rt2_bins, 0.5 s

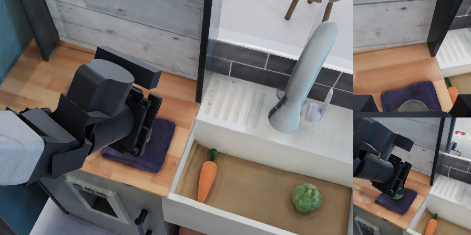R 275 -88 179, 73 -14 -67, -18 -98 0, 37. Camera -10 -259 766, 49 17 -86, 32 -95 0

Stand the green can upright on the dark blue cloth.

0 128 128 128 128 128 128 161
